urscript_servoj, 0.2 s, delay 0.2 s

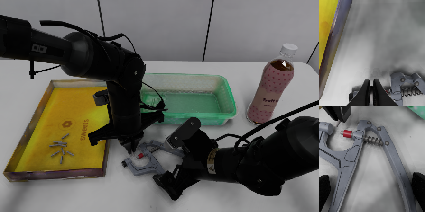R joints 41 113 -35 -12 -26 4, 282 -33 16, 45 53 -72, 76 -65 -1, 98. L joints -38 121 -82 2 55 -65, 318 67 29, -1 0 -100, 44 -90 -1, 3. Camera 15 2 445, 73 0 -68, 1 -100 1
servoj([0.7164, 1.9727, -0.6136, -0.2071, -0.4568, 0.0707]) # right
rq_move(4) # right
servoj([-0.6616, 2.1033, -1.4239, 0.0283, 0.9623, -1.1288]) # left
rq_move(249) # left

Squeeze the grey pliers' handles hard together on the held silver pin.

rq_move(0) # right
servoj([-0.6626, 2.1112, -1.4001, 0.0321, 0.9263, -1.1389]) # left
rq_move(255) # left
